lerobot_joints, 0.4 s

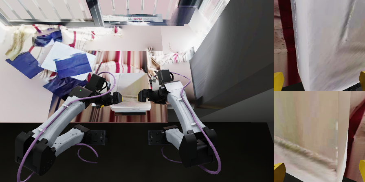R joints 11 71 47 -57 -27 11, 198 -116 105, 6 47 -88, 5 -88 -46, 90. L joints -25 66 43 -49 21 -36, 185 77 102, 11 -45 -89, 10 -88 46, 90. Camera -38 -43 863, 35 -2 -94, 0 -100 2
{"right_j1.pos": 10.7, "right_j2.pos": 70.8, "right_j3.pos": 47.0, "right_j4.pos": -57.2, "right_j5.pos": -26.7, "right_j6.pos": 11.2, "right_grip.pos": 96, "left_j1.pos": -25.0, "left_j2.pos": 66.4, "left_j3.pos": 43.1, "left_j4.pos": -48.9, "left_j5.pos": 21.3, "left_j6.pos": -35.7, "left_grip.pos": 96}

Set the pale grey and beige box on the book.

{"right_j1.pos": 2.7, "right_j2.pos": 72.1, "right_j3.pos": 62.8, "right_j4.pos": -77.2, "right_j5.pos": -28.4, "right_j6.pos": 0.6, "right_grip.pos": 97, "left_j1.pos": -16.7, "left_j2.pos": 62.7, "left_j3.pos": 56.9, "left_j4.pos": -68.9, "left_j5.pos": 24.2, "left_j6.pos": -25.7, "left_grip.pos": 97}
